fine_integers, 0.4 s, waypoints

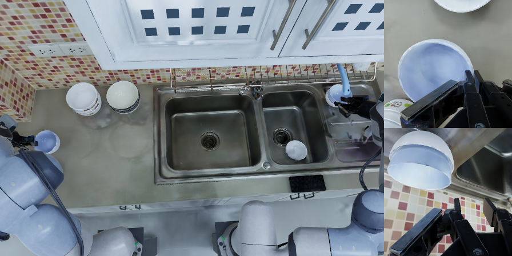R 555 -765 124, 64 37 -67, -54 84 -5, 37. L 446 610 113, 16 -19 -97, -1 98 -20, 7. Camera 58 -53 1210, 35 -2 -93, -6 -100 0
55498,-76460,12416,-6777,22199,2262,3651,44584,61027,11324,-386,29724,-2934,679

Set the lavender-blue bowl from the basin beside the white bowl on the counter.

57333,-78248,12335,-7018,22008,1844,3643,45107,62579,9295,-142,29584,-3310,43
